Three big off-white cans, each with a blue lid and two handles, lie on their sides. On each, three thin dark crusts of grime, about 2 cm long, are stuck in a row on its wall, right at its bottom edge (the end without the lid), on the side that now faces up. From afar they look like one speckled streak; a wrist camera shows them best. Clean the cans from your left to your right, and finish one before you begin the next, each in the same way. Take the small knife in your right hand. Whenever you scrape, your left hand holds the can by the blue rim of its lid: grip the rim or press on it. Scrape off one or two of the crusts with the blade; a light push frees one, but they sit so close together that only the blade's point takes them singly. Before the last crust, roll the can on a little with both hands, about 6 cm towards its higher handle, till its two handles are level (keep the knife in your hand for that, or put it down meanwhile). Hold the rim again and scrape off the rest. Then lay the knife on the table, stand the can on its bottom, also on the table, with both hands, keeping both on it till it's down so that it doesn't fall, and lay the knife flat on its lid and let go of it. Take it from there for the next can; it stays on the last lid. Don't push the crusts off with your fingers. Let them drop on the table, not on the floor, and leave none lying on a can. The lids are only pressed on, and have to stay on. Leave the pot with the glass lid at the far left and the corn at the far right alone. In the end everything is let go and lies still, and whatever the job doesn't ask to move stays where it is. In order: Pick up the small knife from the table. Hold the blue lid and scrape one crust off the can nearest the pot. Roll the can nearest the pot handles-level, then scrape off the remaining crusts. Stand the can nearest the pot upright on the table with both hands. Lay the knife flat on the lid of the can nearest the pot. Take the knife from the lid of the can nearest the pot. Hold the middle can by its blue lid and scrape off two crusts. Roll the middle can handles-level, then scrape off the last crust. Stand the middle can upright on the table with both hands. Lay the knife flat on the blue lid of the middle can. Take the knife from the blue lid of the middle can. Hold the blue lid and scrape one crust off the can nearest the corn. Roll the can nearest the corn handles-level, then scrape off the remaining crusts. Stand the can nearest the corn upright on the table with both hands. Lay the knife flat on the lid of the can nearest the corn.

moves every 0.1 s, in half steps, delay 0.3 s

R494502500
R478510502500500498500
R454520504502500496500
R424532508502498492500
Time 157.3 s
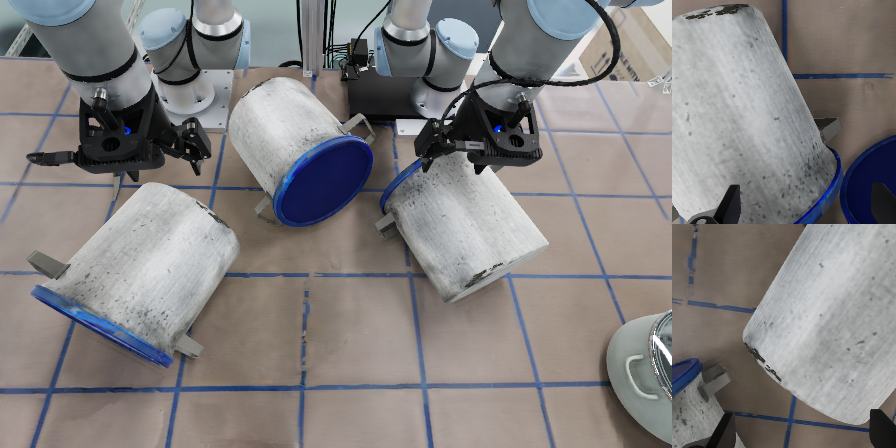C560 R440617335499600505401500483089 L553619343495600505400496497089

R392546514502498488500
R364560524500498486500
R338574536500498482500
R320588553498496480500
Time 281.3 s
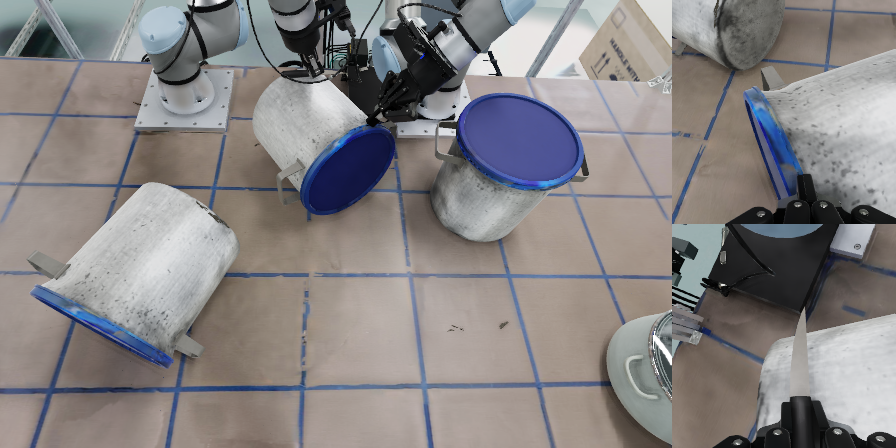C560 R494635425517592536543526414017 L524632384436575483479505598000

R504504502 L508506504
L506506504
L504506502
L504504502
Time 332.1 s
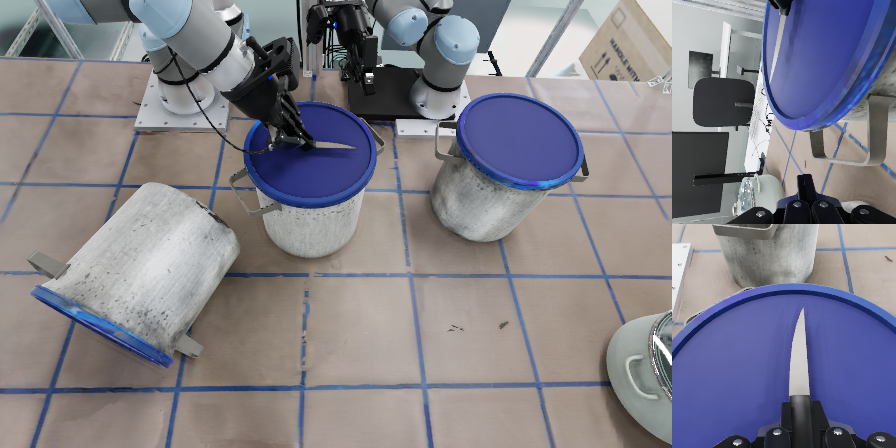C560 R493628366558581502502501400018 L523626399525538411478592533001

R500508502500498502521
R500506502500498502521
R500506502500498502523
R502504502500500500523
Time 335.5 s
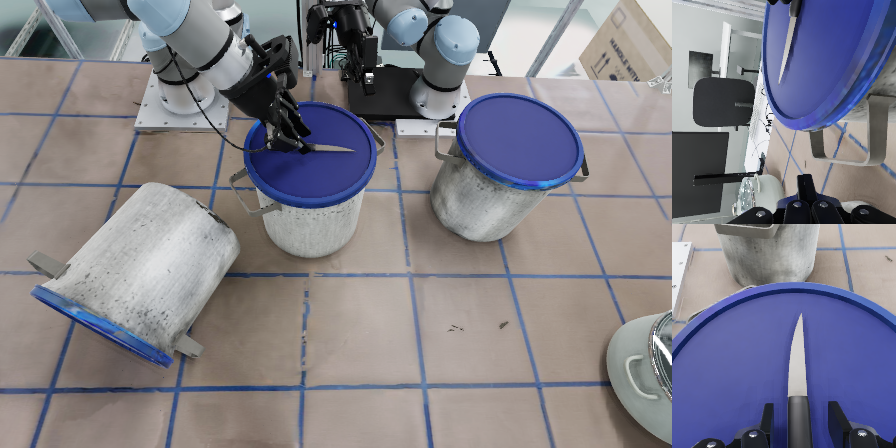C560 R493628366558581502503501400040 L523626399525538411478592533001

R502510502
R502510502
R502508500
R502508500
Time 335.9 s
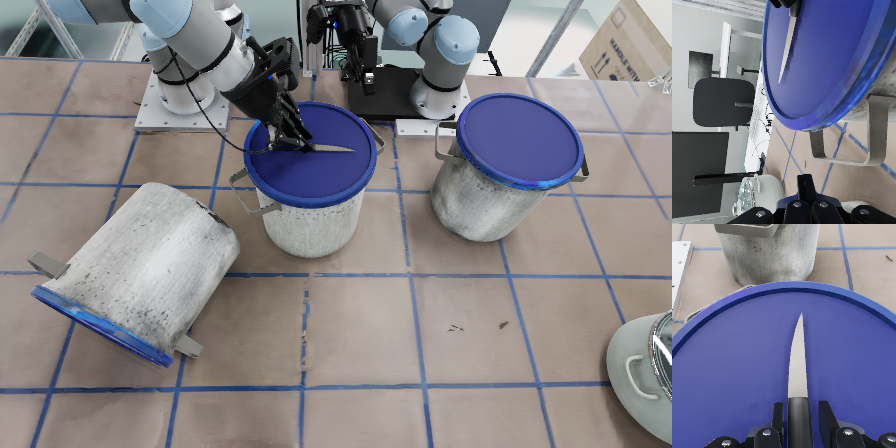C560 R493628366558581502503500400028 L523626399525538411478592533001

R500508500
R500508502
R500506502
R500506502
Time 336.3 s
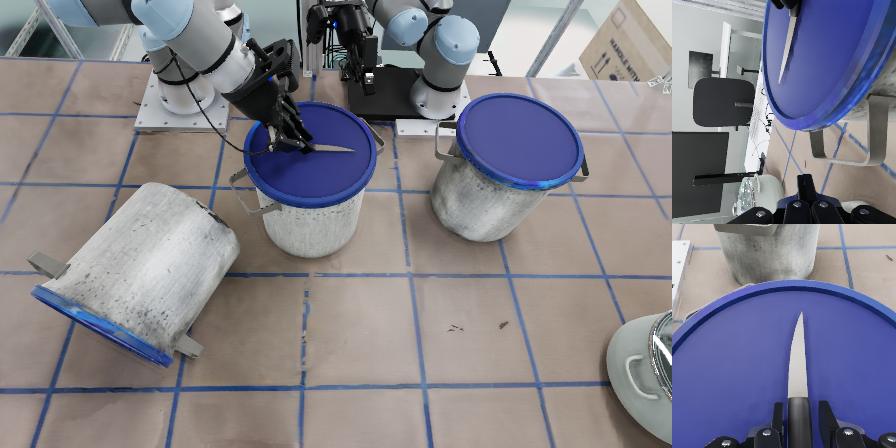C560 R493629366558581502503500400028 L523626399525538411478592533001

R500504502
hold
hold
hold
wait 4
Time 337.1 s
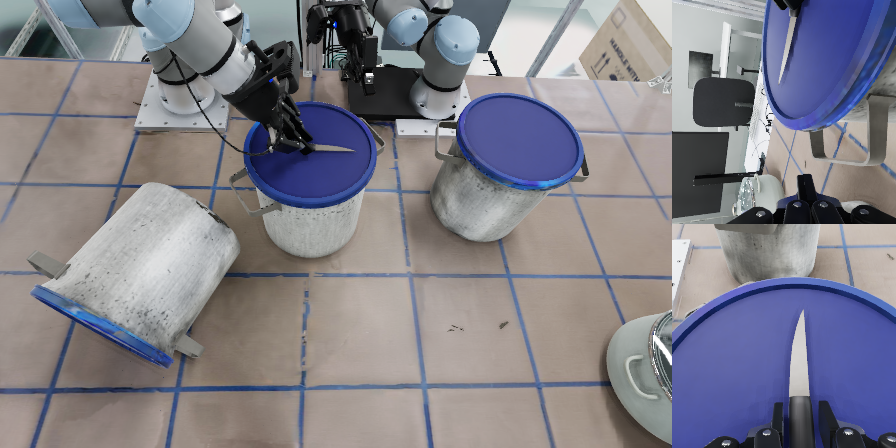C560 R493630366558581502503501400028 L523626399525538411478592533001

R500500498500500500474
R500500498500500500474
R500500498500500500473
R502498498
R502496500500500500483
R502494500500500500483
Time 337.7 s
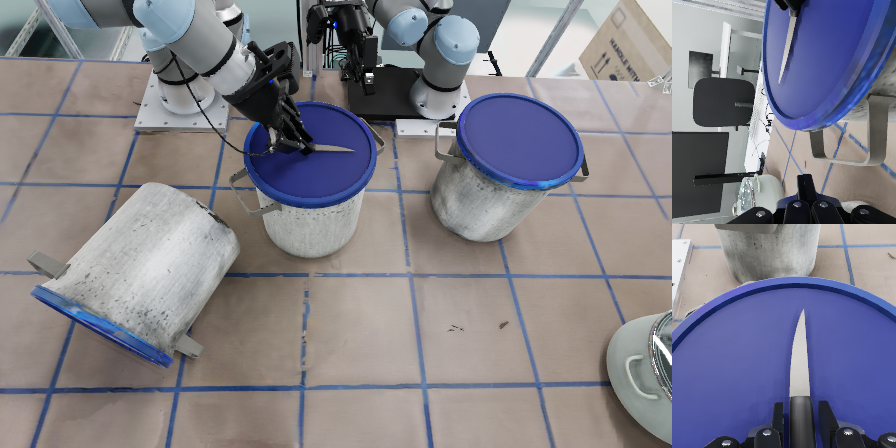C560 R493630366558581502503501400023 L523626399525538411478592533001

R490478496500502504483
R478462490502504508490
R446438476506510518490
R418420464508516528490
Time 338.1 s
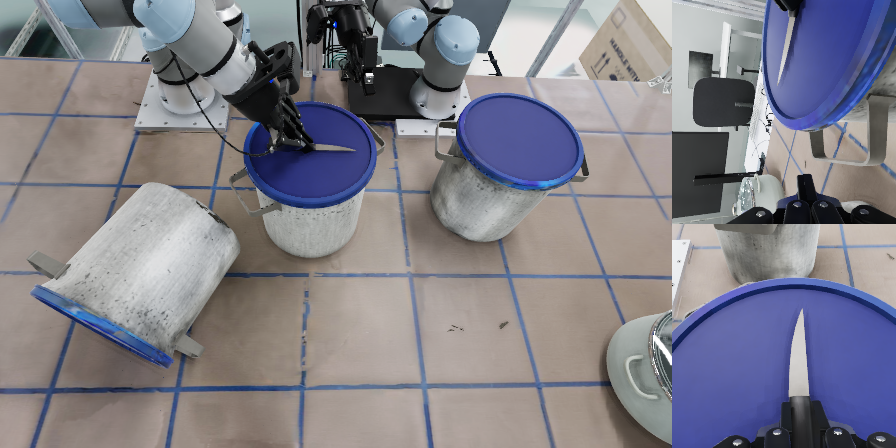C560 R493630366558581502503501400018 L523626399525538411478592533001

R394406454512520536490
R378398448514522540490
R368394446514522544490
R364394444514522544490
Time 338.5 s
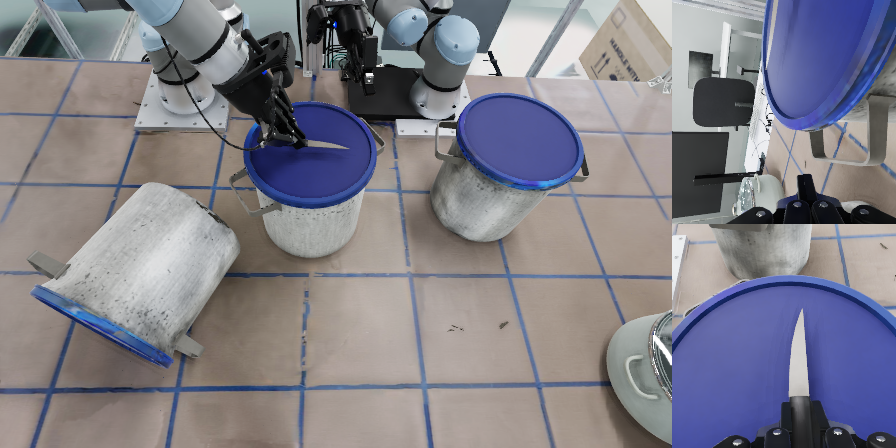C560 R488624363553585502499503400018 L523626399525538411478592533001

R378404450514520540490
R394416456512518534490
R426442470508514524490
R452462482506508516490
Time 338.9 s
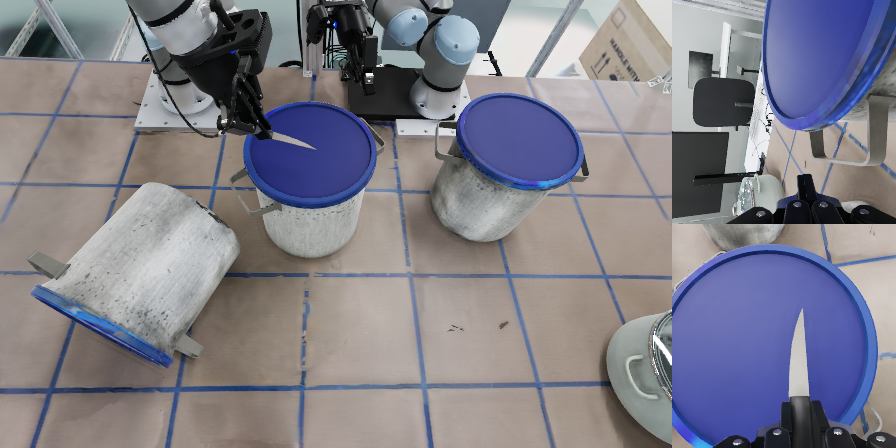C560 R473611357538593503489507401018 L523626399525538411478592533001

R472480492502504508490
R486490496
R492496498
hold
